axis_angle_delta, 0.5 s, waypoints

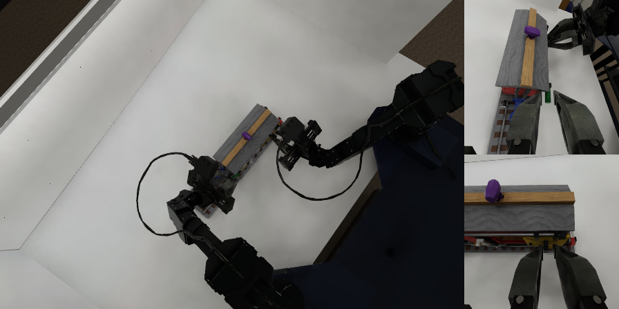R 257 -71 103, 74 -2 -67, -4 -100 -1, 15. L 287 106 137, -24 -77 -59, -94 4 34, 18. Camera 177 251 1280, 13 -17 -98, -80 -60 0

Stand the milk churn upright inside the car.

right position: -3.3 0.3 1.7; rotation: -0.26 -0.33 -0.91 12.7; gripper: 3.6
left position: 1.7 4.2 2.2; rotation: 0.70 -0.69 -0.17 7.0; gripper: 1.8
